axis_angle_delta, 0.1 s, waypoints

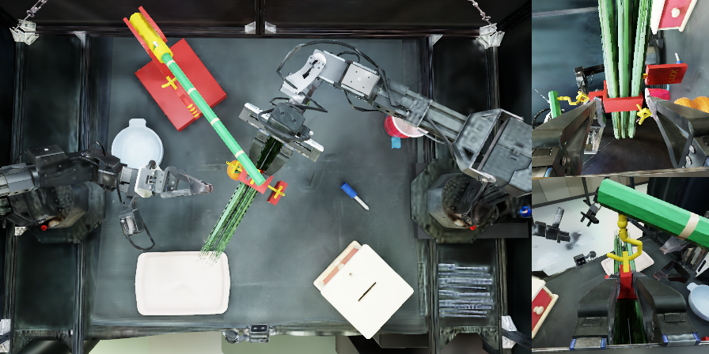R 39 7 301, -83 48 -28, 50 87 1, 12. L 20 101 256, -24 -97 -2, 5 1 -100, 62. Camera -6 4 1005, 6 -2 -100, 0 -100 2

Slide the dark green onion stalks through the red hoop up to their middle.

right position: -0.2 -0.1 -0.1; rotation: 0.12 -0.03 0.99 0.4; gripper: 0.0
left position: 2.0 0.5 1.5; rotation: -0.33 0.42 0.84 5.7; gripper: 5.2
